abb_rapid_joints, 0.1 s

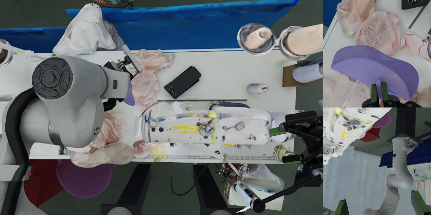R joints -5 19 -24 -86 45 57 30, 491 -281 416, -35 78 -52, -82 -52 -22, 88. L joints 0 20 -7 -93 3 115 43, 665 173 274, 4 -1 -100, -77 -64 -2, 8. Camera 621 -20 909, -6 6 -100, -1 -100 -6
T_ROB_R: MoveAbsJ [-4.9,18.7,-24.1,-86.2,44.5,57.0,29.6], vmax, fine, tool0;
T_ROB_R: g_MoveTo 87.6;
T_ROB_L: MoveAbsJ [-0.4,20.3,-7.3,-93.0,2.7,115.3,43.4], vmax, fine, tool0;
T_ROB_L: g_MoveTo 8.4;

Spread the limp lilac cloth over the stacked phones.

T_ROB_L: MoveAbsJ [-1.6,22.0,-7.4,-91.2,3.5,116.1,39.8], vmax, fine, tool0;
T_ROB_L: g_MoveTo 0.0;
